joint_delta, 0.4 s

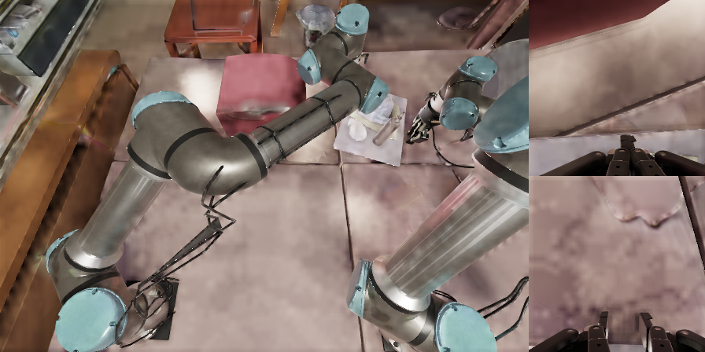R joints 63 -60 102 -131 -89 -99, 601 -514 15, 1 2 -100, -95 30 0, 35. L joints 41 -33 39 -110 -91 60, 693 -236 119, 15 -20 -97, 93 -30 21, 0. Camera 74 2 754, 43 4 -90, 3 -100 -2

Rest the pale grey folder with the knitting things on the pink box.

R500501502499500501499 L491530514465519497501
